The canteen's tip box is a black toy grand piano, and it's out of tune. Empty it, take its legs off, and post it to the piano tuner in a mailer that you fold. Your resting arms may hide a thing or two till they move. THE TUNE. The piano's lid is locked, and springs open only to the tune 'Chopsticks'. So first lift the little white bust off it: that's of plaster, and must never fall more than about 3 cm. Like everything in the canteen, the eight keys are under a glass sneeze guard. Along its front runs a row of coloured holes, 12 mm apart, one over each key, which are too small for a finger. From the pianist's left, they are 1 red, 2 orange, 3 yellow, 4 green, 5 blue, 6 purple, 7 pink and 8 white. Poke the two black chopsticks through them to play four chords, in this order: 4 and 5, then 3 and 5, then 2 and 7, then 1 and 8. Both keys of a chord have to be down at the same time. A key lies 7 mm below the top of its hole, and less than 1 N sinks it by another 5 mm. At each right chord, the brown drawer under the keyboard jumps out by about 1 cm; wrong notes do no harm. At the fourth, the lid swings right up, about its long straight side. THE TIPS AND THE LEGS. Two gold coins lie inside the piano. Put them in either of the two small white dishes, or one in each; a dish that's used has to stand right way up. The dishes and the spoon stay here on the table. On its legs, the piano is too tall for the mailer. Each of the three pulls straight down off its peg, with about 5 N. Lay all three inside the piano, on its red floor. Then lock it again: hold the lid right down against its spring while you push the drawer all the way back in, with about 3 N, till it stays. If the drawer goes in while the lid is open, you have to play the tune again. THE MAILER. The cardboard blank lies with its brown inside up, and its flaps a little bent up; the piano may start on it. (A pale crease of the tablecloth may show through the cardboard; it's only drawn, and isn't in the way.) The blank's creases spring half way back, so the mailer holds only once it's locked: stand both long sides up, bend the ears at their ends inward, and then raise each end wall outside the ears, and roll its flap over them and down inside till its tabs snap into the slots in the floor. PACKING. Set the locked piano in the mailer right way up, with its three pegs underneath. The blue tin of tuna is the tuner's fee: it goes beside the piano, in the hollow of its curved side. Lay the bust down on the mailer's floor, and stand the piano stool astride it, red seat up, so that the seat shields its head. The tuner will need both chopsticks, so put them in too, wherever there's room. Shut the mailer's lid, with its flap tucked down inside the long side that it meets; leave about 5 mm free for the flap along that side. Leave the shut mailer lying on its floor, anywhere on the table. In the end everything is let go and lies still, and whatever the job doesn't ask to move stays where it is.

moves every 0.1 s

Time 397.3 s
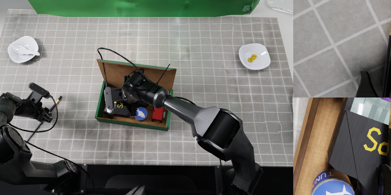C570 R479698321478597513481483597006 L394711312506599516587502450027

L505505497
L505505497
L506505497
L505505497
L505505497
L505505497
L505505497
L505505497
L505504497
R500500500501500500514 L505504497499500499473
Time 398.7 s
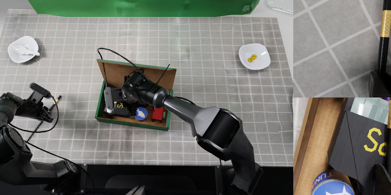C570 R479698321478597513481483597016 L395711312508599515587501450007

L501502498499500500495
R501492499 L501500498
R502486498 L501499498
R503482498 L501497498
R502484498 L501497498
R502483498 L501496498
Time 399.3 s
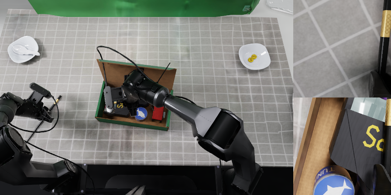C570 R479695321479597512481484597016 L396711312508599515587501451006

R502484499 L500495498
R502483499 L500495498
R502483498 L500494498
R502484499 L500494498
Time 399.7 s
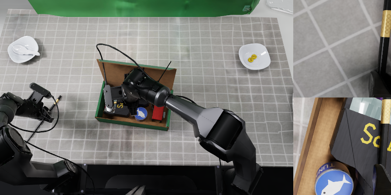C570 R479693321479597512481484597016 L396711312508599515587501451006

R502485499 L500493498
R501485499 L499493499
R501488499 L499493499
R501490499 L499494500
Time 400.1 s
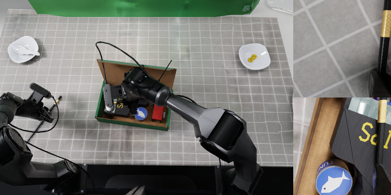C570 R480690320479597512481484597016 L396711312508599515587500451006

R501492499 L499494500
R501492499 L498494500
R501492499 L498494500
R501493499 L498494500
R501493499 L498494500
R501494499 L498494500
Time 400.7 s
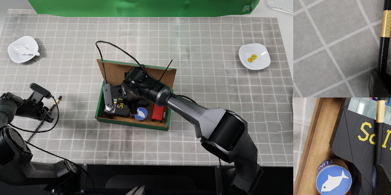C570 R480689320479597512481483597016 L396711312508599515587500451006

R501496499 L498494500
R501496499 L498495500
R501496499 L499496501
R501496499 L499498500
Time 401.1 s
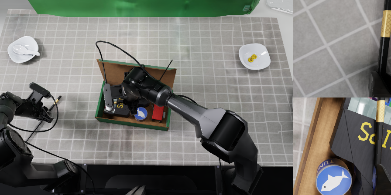C570 R480689320479597512481483597016 L396710311508599514587500450006

R501496499
R501496499
R500497500
hold
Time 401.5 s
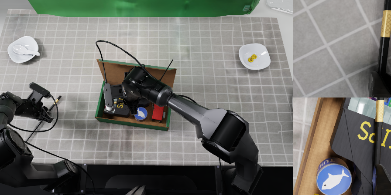C570 R480688320478597512481483597016 L396709311508599514587501450007

hold
hold
R511498494497504500500 L500485500
R523496487493507500500 L500470500
R530496484491509500500 L500464500
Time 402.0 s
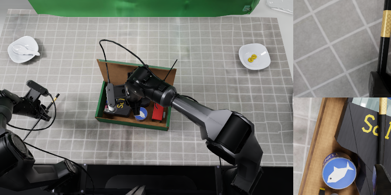C570 R484687318478597510484486598016 L396703312507599515586501450007

R536500483488513499500 L501476499
R539503483487515499500 L501490498
R533504486489513499500 L501498499
R534505486488514499484
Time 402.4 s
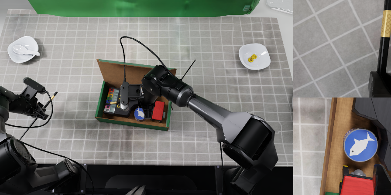C570 R495686313479598502498497600009 L396699312508599515586501449007

R536506485487516499484
R528506488490513499500
R524506488491512500500 L512493504501504499495
R523506488491512500500 L525485508501508498495
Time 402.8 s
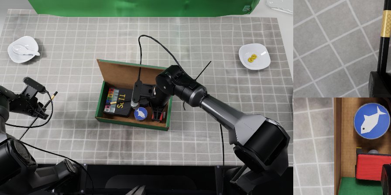C570 R503687310479598496510506599000 L396699312508599515586501449007

R526506488490514500500 L534480510502511498495
R525506489490515500500 L540483510501512497495
R524507489490515500500 L543487509500513497495
R522507489490515501500 L545489508500514496495
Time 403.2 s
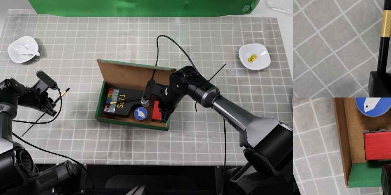C570 R511687307477597490525515596000 L408693315511598514578500437007

R515506491493510500500 L531493505500509497495
R514505492493510500500 L532494504499509497495
R515505492493512501500 L537494503499511497495
R518506491491514501500 L544493503499513497495
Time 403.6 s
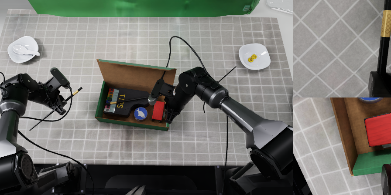C570 R517688305474596486538523590000 L420690317515598511567498426007

R517507492491515501500 L546494501498514498495
R515506493491515501500 L547495500498514498495
R514506493491515502500 L547496498498514498495
R513505495492515502500 L546497497497514500495
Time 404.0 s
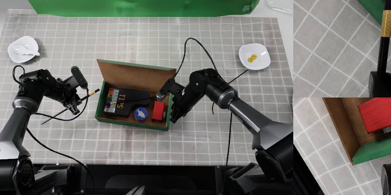C570 R521689303471594483549530582000 L433689317518598507555496417007

R512505496492515502500 L546499496497514501495
R511505497492516502500 L545500495497514501495
R508504497494511502500 L529502496497509501495
R507504498495511502500 L529502496498509502495
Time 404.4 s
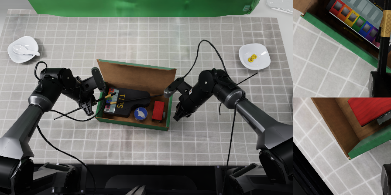C570 R525690303466592481560537571000 L448687316518598502542495409007

R506504500495512502500 L534502496499510503495
R507505501494515503500 L542502496499512503495
R505504501495511502500 L530503497499508502495
R505504502495512502500 L530503498500507502495
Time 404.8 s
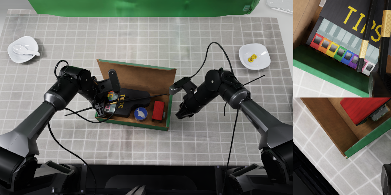C570 R527690303461590481568542560000 L460687315515599500531496405007

R505504504495513503500 L534503498501507503495
R506504505495515503500 L542502499503508503495
R504503504496511502500 L530503500502505502495
R504503505496512503500 L530503502503504501495
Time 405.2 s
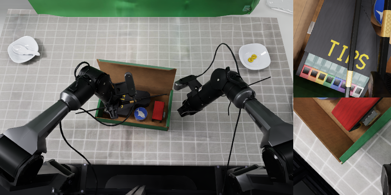C570 R528690304456588483573546551000 L470687313512599501523498403007

R504503507496513503500 L535502504505504501495
R505504509495515504500 L544501505506505501495
R505503511495516504500 L546501508508504499495
R505503513495517504500 L546502511509502497495
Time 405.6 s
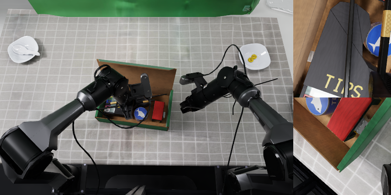C570 R530690308450585488578551537000 L483687314512599506518504402007

R505504513495517504500 L545502514510501496495
R507505518494519505500 L531502511507500497495
R508505522494521506500 L517502507504500498495
R509505526494522506500 L507502503
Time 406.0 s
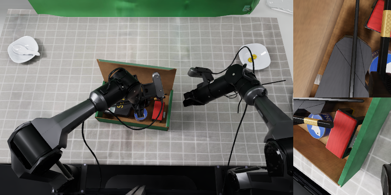C570 R532689314443582496580557519000 L491687317514598512518510402007

R508505526495521506500 L505502502
R507504522496517505500 L505502502
R506504519497514504500 L505502502
R505504517497511504500 L505502502
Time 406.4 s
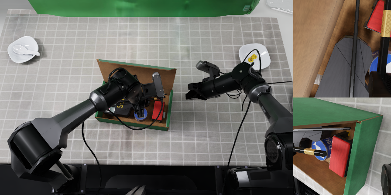C570 R534689320439579503579561504000 L492687317514598512519510402007

R505504515497509503500 L504502502
R504503513498508502500 L504502502
R504503512498507502500 L504502502
R504504512498507502500 L503502501
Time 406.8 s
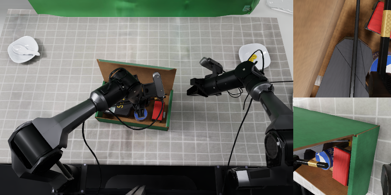C570 R535689324437577508577563497000 L492687317514598513518510402007

R504504512498507502500 L503502501
R503504510498506502500 L503501501
R502504507499505501500 L502501501
R501504504499503500500 L502502501
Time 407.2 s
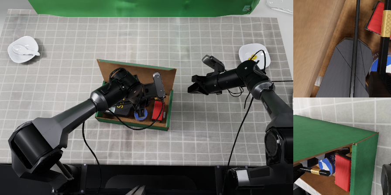C570 R536688326436576510576565494000 L492687317514598513518510402007

R501505503 L502501501
R501505502 L502501501
R501505502 L502502501
R501505502 L502501501
R501505502 L502501501
R500504501 L502502501
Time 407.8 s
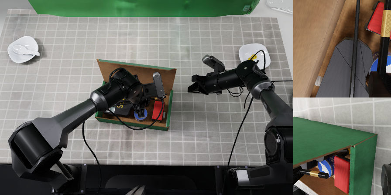C570 R536689327436576511576564492000 L492687317514598513518510402007

R500503501 L502502501
L502501501
L502502501
L502502501
L502501501
L503509504
L503514506
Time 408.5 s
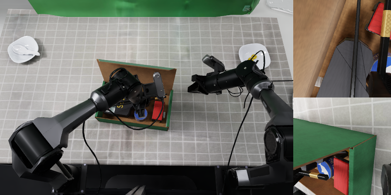C570 R536690327437577511576564492000 L492688317514598513518510402007

L502517508
L500517505
L500516502
L498515502
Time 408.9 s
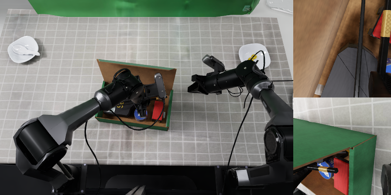C570 R536690327437577511576564492000 L494692318515598514518511402007

L498514501
L498512501
L498511501
L498512502
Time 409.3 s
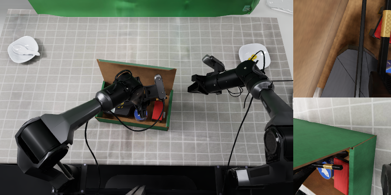C570 R536690327437577511576564492000 L494695319515598514518511402007

L498510501
L498508501
L498506501
L498505501
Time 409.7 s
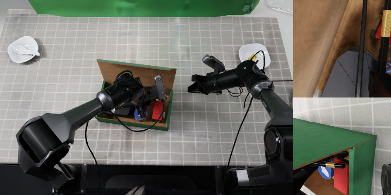C570 R536690327437577511576564492000 L494696319515598514518511402007

L497505501
L498504501
L498502500
L499502500
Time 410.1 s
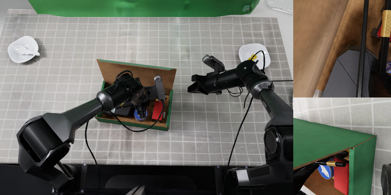C570 R536690327437577511576564492000 L493696319514598514518511402007

hold
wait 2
L499501500500500500514
L499501500500500500510
L500501500500500500507
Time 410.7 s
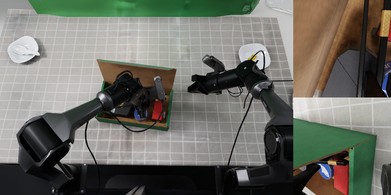C570 R536690327437577511576564492000 L493697319515598514518511402016

L500500500
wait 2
L498490498
L496479495
L494468491
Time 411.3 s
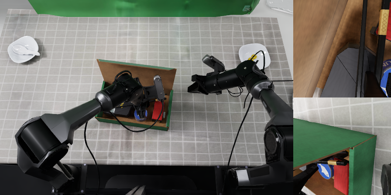C570 R536690327437577511576564492000 L493694318515598514518511402016

L494460489
L494460488
L494462487
L496471489
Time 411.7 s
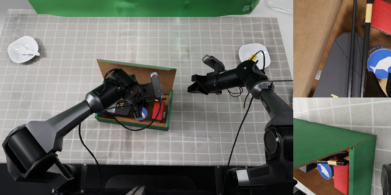C570 R536690327437577511576564492000 L490683315515598513518511402016

L498478491
L500486494
L501491496
L501493497
